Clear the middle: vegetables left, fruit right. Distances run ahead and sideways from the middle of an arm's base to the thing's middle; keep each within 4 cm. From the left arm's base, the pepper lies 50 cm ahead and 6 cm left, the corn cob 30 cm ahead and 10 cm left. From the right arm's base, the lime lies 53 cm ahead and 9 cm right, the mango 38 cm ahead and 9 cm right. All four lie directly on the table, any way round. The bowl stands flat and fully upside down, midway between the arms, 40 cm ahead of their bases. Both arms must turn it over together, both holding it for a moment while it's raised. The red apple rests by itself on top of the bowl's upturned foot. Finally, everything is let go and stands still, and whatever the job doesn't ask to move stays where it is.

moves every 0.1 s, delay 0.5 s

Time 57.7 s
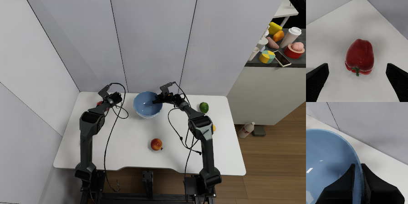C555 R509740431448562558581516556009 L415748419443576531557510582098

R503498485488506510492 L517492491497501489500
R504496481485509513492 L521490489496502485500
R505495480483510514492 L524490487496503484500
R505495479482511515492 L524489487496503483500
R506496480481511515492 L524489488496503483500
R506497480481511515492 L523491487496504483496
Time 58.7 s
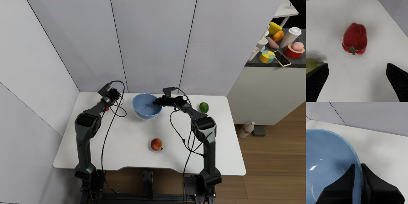C555 R509739420442565549581543539009 L425742414463589527561501580098

R505496479480511514492 L521492486497504483500
R505496479480511514492 L521492485498505483500
R504496479481510514492 L521492486498505483500
R504496479480510513492 L522491486499505482495
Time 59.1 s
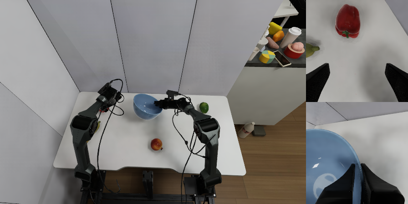C555 R510738412437565543576563516009 L434736410485596525564490577095

R504496479480511513492 L522490488499505483495
R504495479480511513492 L522490488500505483500
R504495479480511513492 L522490488500505483500
R504495480480510513492 L522490487500504482500
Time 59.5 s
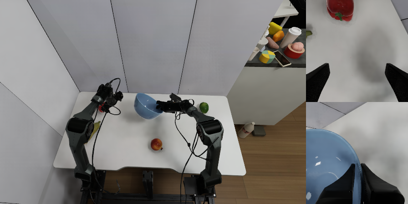C555 R511737405433564537568574496009 L440733405501597523565482574095

R503496479480510512492 L522489488501504482500
R503496479480510512492 L522489488501504482500
R503496479480510512492 L522489488501504483500
R503495479480510512492 L523488488502504482495
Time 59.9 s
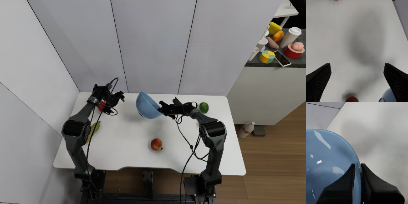C555 R512735398428562532555579472009 L448728401521595521565470570090

R503495479479510512492 L523488488502504482495
R503495479479510512492 L523487488502503482500
R503495480479510512492 L523487488502503482500
R503495480480509512492 L523487488503502482500
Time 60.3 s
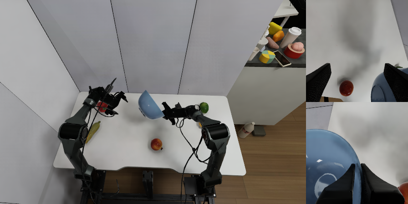C555 R513734390424559528540576449009 L455724397541589520561458567090

R503494480480509512492 L522487489503502482500
R503494479480509512492 L522486489504501482500
R503494479479509512492 L523485490504501482500
R502495480479509512492 L524485490504501482500
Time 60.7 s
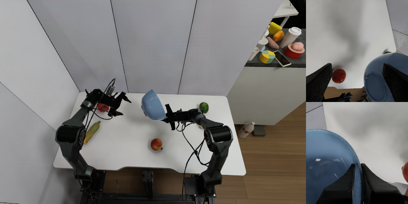C555 R514733382420555524522564426009 L464718392560578519554443563086

R502495480479509511492 L526485490504501482500
R502494482481508511492 L527487490504501484500
R502494484484507510492 L527490490503502486500
R502495488488505508492 L523493492502501489500
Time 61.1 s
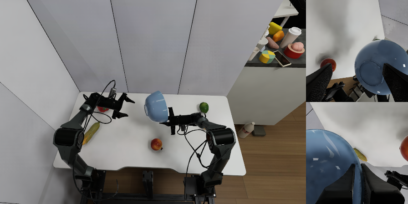C555 R515732375416551521506547412009 L472713388575564519543432559086

R501496492492504506492 L519496496501501492500
R501496495494503505492 L516499498500501494500
R500497497496502504492 L513502500500501496500
R500497497497501504492 L511504500499501497500
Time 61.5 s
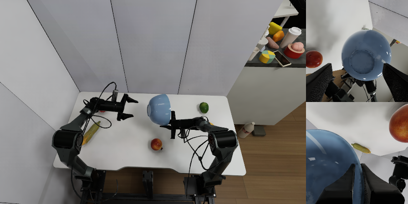C555 R515731369414547519494529404009 L479709385584550521532424556086

R500497497498501504492 L509506500499501497500
R500497497498501504492 L509507501
R500497498498501503492 L509508502498501499500
R500497498498501503492 L509509502
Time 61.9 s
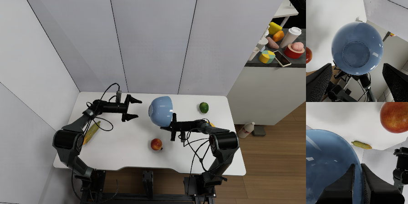C555 R515731366412544519488519402009 L485706383589542520526420554086

R500497499498500503492 L506507503
R500498499 L503505503
R500498499 L501504504
L501504505
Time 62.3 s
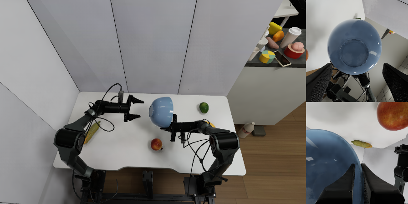C555 R515731365412543519486515402009 L488706382590540518525419553086

L501504504
L501504504
L500503504
L500502503
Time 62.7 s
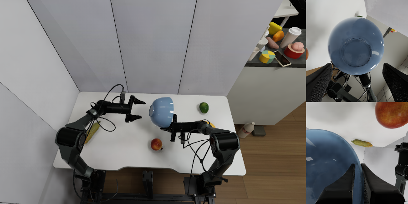C555 R515730365412543519485513402009 L490708382590540516526419553086

hold
hold
hold
hold
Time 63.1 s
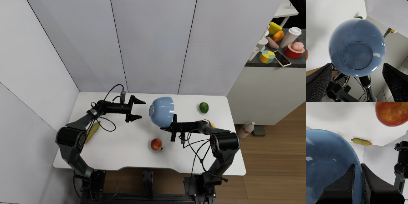C555 R515729365411541519486514402009 L490708382590540517526420554086

hold
L509504502500502500500
L518508504
L516507504500502500500
L515507504500502500500
L514506504
L512505503
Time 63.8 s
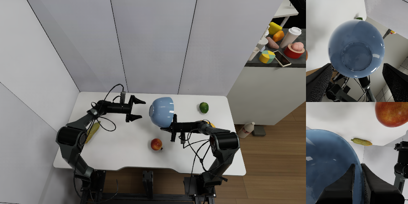C555 R515730365411541519486513402009 L490709383590540517525420554086

L511504502
L510503501
L509503501
L509503501
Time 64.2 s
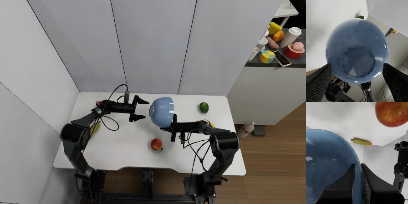C555 R515730365411541519486513402009 L495711384590540514526421555086

L507502501
L507502501
L507502500
L506502500
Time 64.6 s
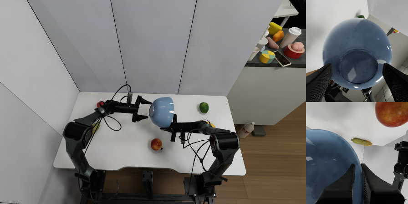C555 R515730365411541519486513402009 L499713385591540514527421555086

L504501500
L503500499
L502500499501501500474
L502500499501501500474
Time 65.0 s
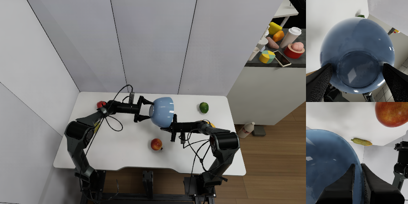C555 R516730365411541519486513402009 L502714385590540514526421555086

R499499499 L502500498501502500485
R498498499 L503500497500502499488
R498498499 L503500497500502499488
R498498499 L502500497500502500488
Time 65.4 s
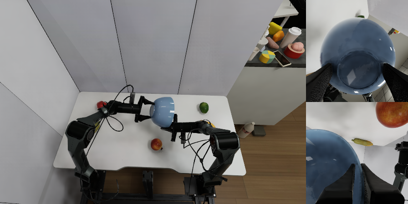C555 R516730365411541519485513402009 L502714385590540515526421555081

R498497499 L502500497
R498498499 L502499497
R498498499 L502499497
R498498499 L502499497
R498498499 L501499497
R498498499 L501499497
R498498499 L501499497
R498498499 L501499498
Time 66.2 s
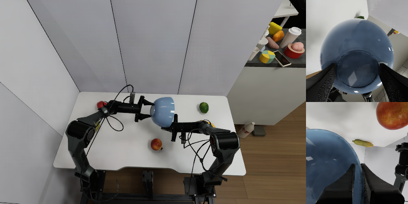C555 R517730365411542520484513402009 L503714386590540515526421555073

R499498499 L501499498
R499498499 L501499498
R499498500 L501499498
R499499499 L501500498
L501500498
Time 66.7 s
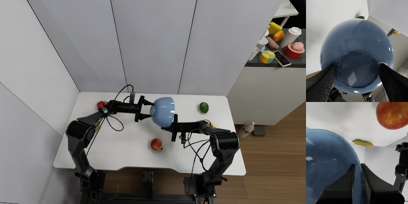C555 R517730365411542520484513402009 L503714386590541515527421555073

L501500498
L501500498
L501500498
hold
R499499500500500500534
R499499500501500500534
R502501502500501499525
R508508507500505497505 L497500504
R508508508500505496500 L497500504
R507508507500504496500 L497501504
R506507506500504497500 L497501504
